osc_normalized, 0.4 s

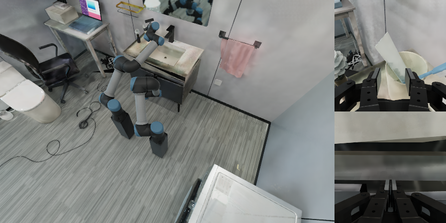R 583 127 343, 96 0 -27, 0 -100 0, 1. L 895 411 674, 45 71 -53, 84 -54 0, 34. Camera -499 -637 1674, 46 26 -85, 49 -87 0

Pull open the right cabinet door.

[-0.084, -0.007, -0.001, 0.000, 0.000, 0.000, 1.00, 0.000, 0.000, 0.000, 0.000, 0.000, 0.000, 0.19]
